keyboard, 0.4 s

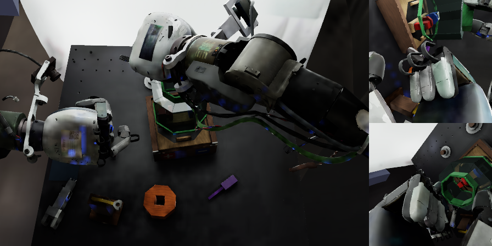R -10 528 352, -12 98 -16, 81 0 -59, 58, tips 38 112 69, 42 28 76, 23 74 2, 36 73 -13, 47 71 -29. L -138 627 314, 37 89 25, 92 -33 -20, 36, tips 34 -103 78, 32 -39 80, 25 -73 17, 41 -70 5, 56 -67 -8. Camera 701, 0 89 46, 100 0 0

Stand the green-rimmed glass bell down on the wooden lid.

R> d1 f7 x44 L> z6
